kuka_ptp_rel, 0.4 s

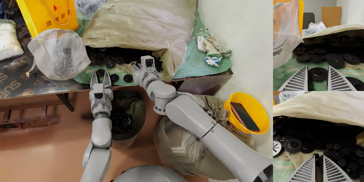R joints -7 8 -41 -42 36 -22 -26, 798 53 28, 83 13 -54, 15 -99 0, 14. L joints 34 14 25 -55 -24 -14 15, 767 238 13, 98 6 -16, 6 -100 0, 43. Camera 340 158 601, 47 -14 -87, -10 -99 10

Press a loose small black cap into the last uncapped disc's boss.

R: PTP_REL {A1 -3.92, A2 -3.70, A3 0.81, A4 -13.44, A5 1.33, A6 -7.11, A7 -4.28}
R: GRIP(10.5)
L: PTP_REL {A1 2.41, A2 1.28, A3 0.12, A4 -8.82, A5 0.06, A6 5.41, A7 3.02}
L: GRIP(33.9)
